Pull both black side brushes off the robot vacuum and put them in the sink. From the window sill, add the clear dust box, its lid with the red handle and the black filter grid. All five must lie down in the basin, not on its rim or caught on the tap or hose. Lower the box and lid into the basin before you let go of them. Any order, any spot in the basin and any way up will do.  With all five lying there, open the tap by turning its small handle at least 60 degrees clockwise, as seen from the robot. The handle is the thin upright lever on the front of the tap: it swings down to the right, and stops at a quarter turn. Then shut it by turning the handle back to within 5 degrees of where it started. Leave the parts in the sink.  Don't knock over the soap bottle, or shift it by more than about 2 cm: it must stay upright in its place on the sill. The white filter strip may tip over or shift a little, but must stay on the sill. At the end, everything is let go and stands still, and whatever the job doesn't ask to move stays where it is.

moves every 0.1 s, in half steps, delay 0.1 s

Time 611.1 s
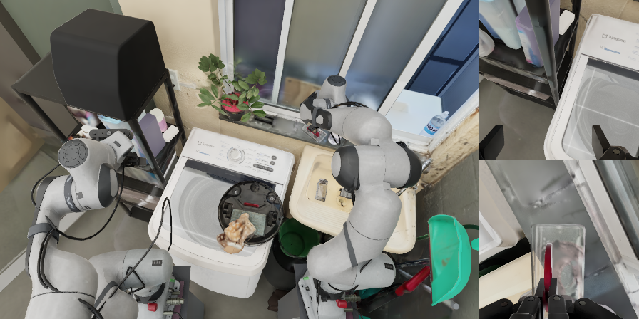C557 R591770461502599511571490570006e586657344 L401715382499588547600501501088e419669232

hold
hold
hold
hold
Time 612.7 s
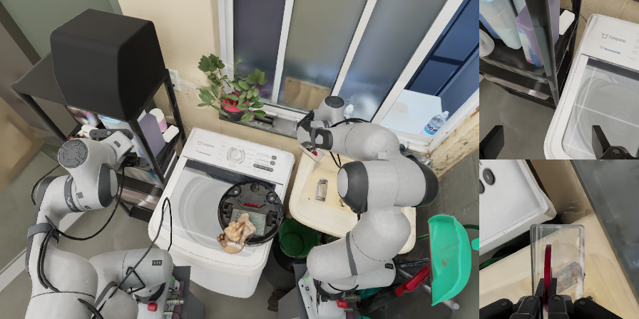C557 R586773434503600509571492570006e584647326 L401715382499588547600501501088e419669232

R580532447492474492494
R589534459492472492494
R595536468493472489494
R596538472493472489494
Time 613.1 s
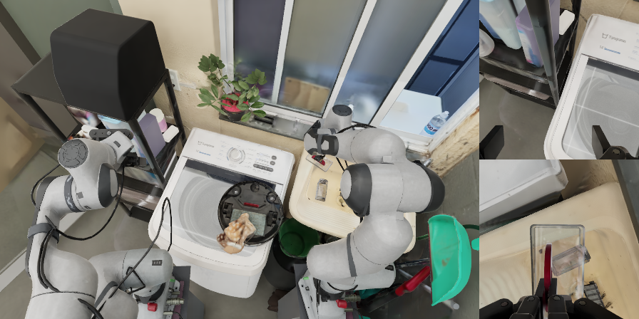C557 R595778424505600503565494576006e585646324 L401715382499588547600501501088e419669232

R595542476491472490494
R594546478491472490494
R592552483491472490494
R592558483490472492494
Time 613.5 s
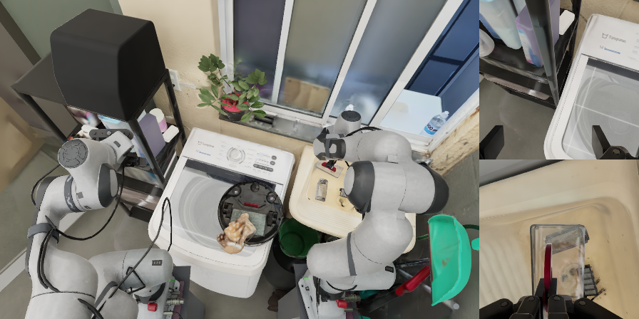C557 R608783418508600499557496582006e588646325 L401715382499588547600501501088e419669232

R591560483490472492494
R589566485490472492494
R587570486489470490494
R585572486489470490494
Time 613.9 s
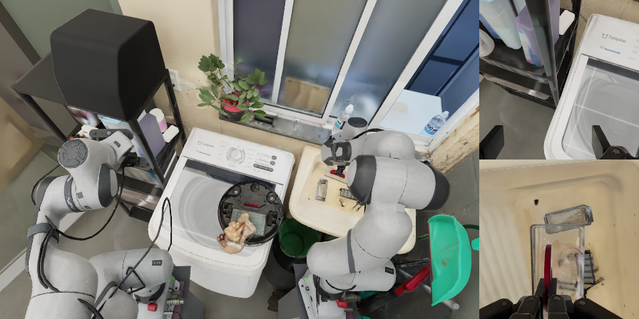C557 R619791413512599494548499588006e591649329 L401715382499588547600501501088e419669232

R580578490490472492494
R576582493492474492494
R575584495492476494494
R572590500495480495494
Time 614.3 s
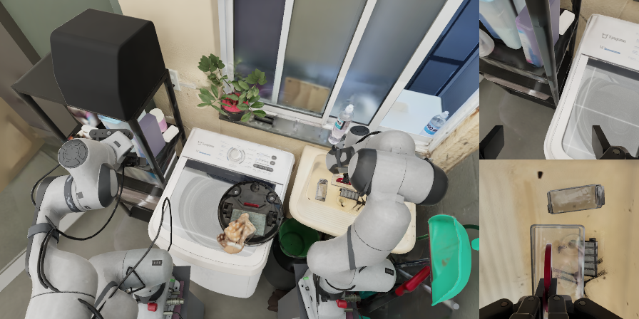C557 R629801408516598491539502592006e594652335 L401715382499588547600501501088e419669232

R570592502497484497494
R569596505499488496494
R565600505500490498494
R561602504500490498494
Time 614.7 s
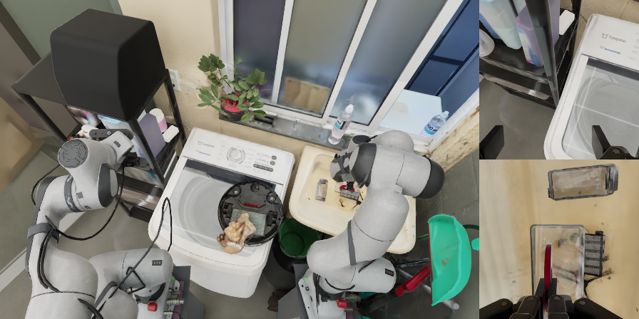C557 R636813405517598490536504593006e599658343 L401715382499588547600501501088e419669232

R557604507500490498494
R553608508500490498494
R549610509500490498494
R545606510500492498494
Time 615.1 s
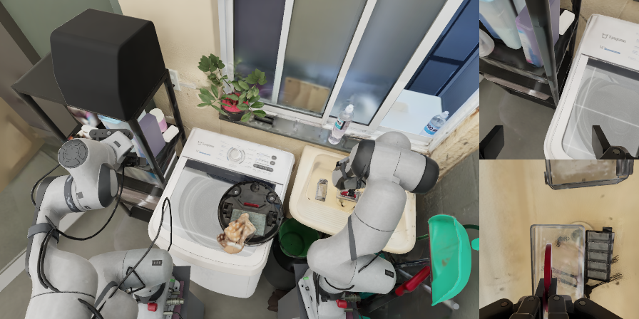C557 R641826402517598489536504593006e603666350 L401715382499588547600501501088e419669232

R540586511501492498494
R536576514501492498494
R532566515501494498494
R530560514501494498494
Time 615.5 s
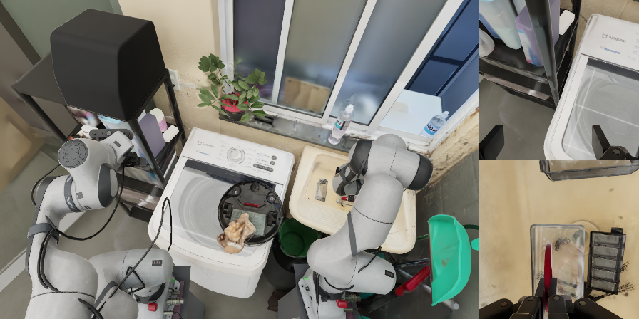C557 R644837401517598489535505594006e606674357 L401715382499588547600501501088e419669232

R528554514501494498494
R526550513501494498494
R524544513501496498494
R523540511
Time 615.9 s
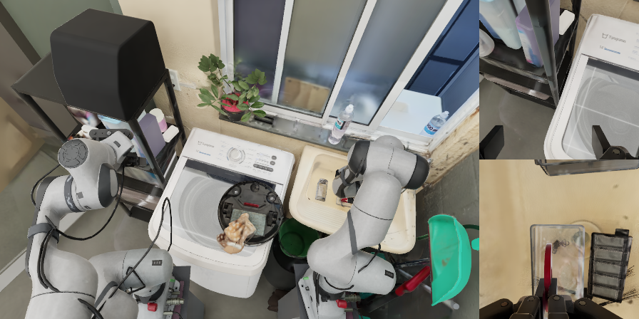C557 R645842401517598489534505594006e608679360 L401715382499588547600501501088e419669232

R521538512
R521538512501496498494
R521538512501496498494
R521532512503496497494
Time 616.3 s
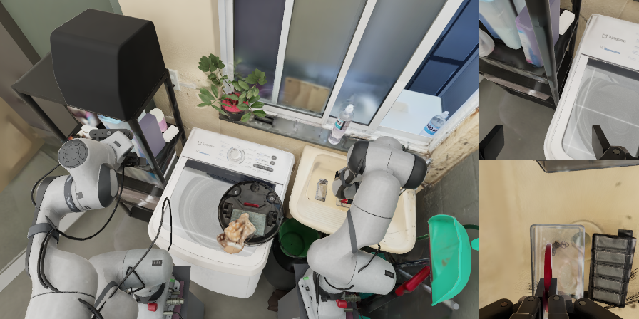C557 R646845401517598489534505594006e608681361 L401715382499588547600501501088e419669232

R519526510503496497494
R517522510501494498494
R517518510
R515518511
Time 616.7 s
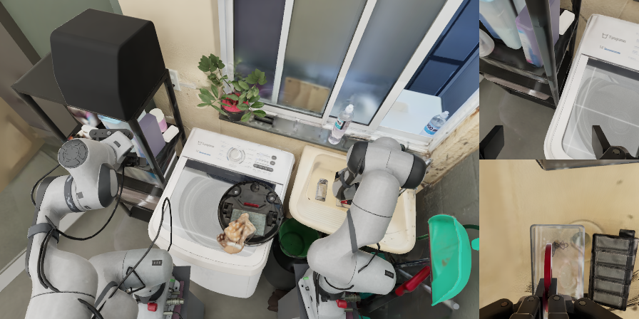C557 R647847401517598489534504594006e609683362 L401715382499588547600501501088e419669232

R515518511
R514518507
R510514506
R505508503
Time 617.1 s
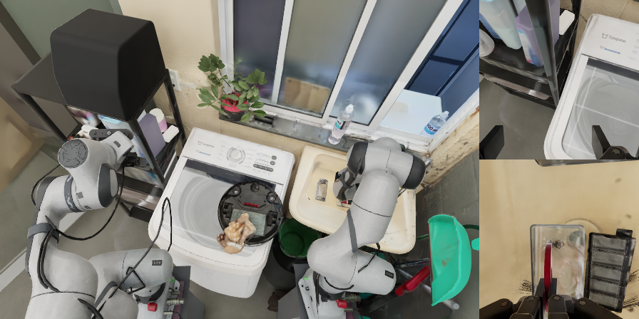C557 R648848402518598489532504595006e610684362 L401715382499588547600501501088e419669232

hold
hold
hold
hold
R498502499500502500528
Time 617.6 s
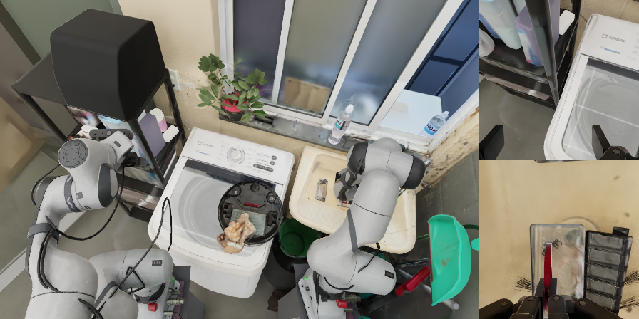C557 R649849403519598490532504595006e610685363 L401715382499588547600501501088e419669232

R498500499500502500528
R498500499500500500527
R500498500500500500516
R500496502500500500506
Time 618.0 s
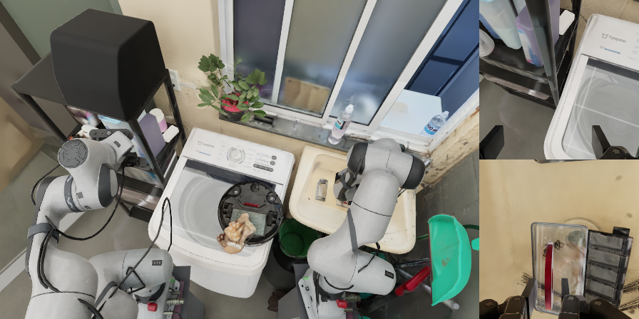C557 R649849402518598490532504595031e610685363 L401715382499588547600501501088e419669232

R500494502
R500494502
R500496500
R500496500
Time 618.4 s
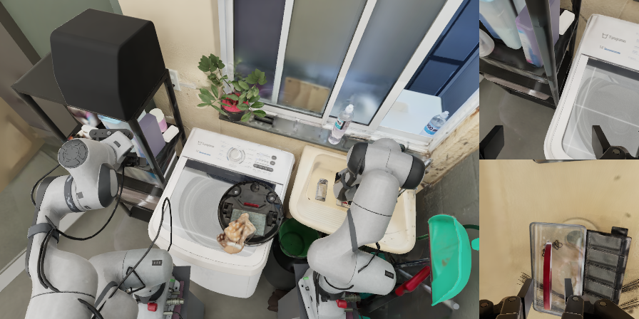C557 R649849403519598490532504595034e610685363 L401715382499588547600501501088e419669232

R500496498
R500496498
R500496498
R492460502
R485426508
R476380510
R464346506
R467324501497500497500
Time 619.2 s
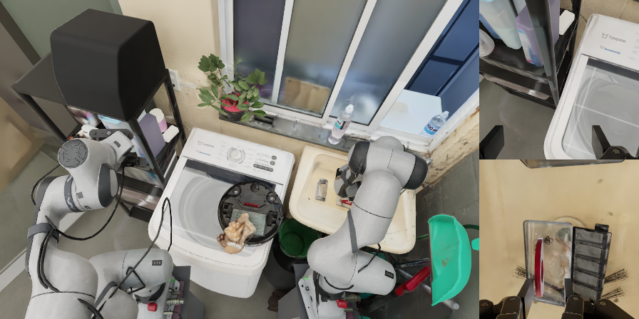C557 R648841407520598491532502595034e609680359 L401715382499588547600501501088e419669232

R475316498496498493500
R492318494494496485500
R505326495491496478500
R527342492491496471500
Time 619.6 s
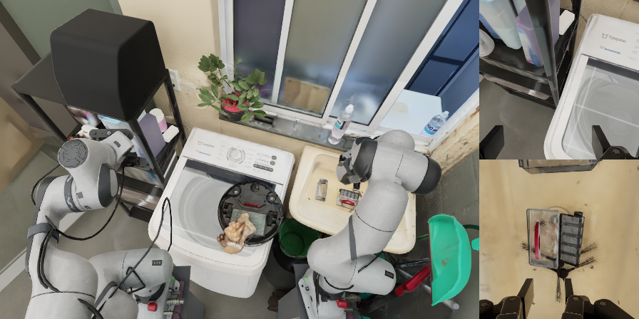C557 R648816411525596491531501595034e603664348 L401715382499588547600501501088e419669232

R547356489491496469500
R555394481489496463500
R558426476488496458500
R554456475485494452500
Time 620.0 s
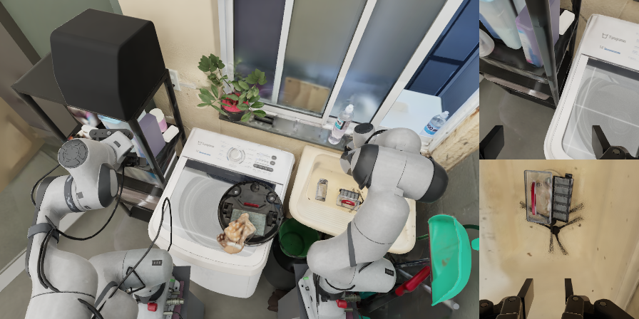C557 R658793411544589489528499596034e597655339 L401715382499588547600501501088e419669232

R548472478484494448500
R551480482484494448500
R556484485485494446500
R567490487485494446500
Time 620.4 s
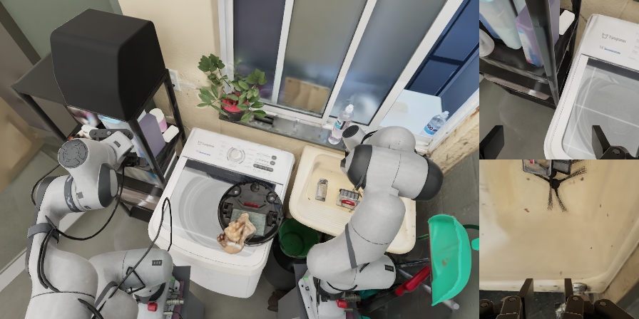C557 R665788408564576485524499597034e594655340 L401715382499588547600501501088e419669232

R573492489485494446500
R578494490485494444500
R580496492485494444500
R555500498489494460500
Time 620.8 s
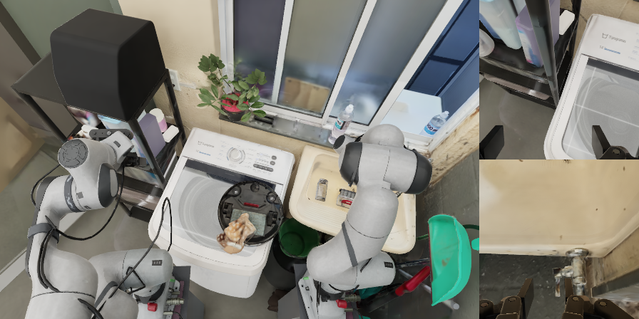C557 R677786404584551483520500598034e591659346 L401715382499588547600501501088e419669232

R551502500489494463500
R547496499490494465500
R549494499490496465500
R535498500492498473500
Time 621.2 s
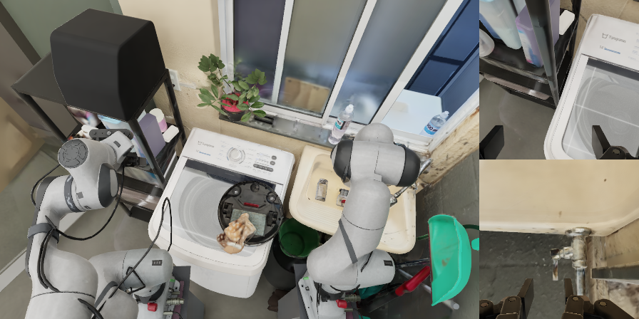C557 R684785403591537483517501598034e590664352 L401715382499588547600501501088e419669232

R529500501495498477500
R525498502495496477500
R525498500495496479500
R522498499494496481500
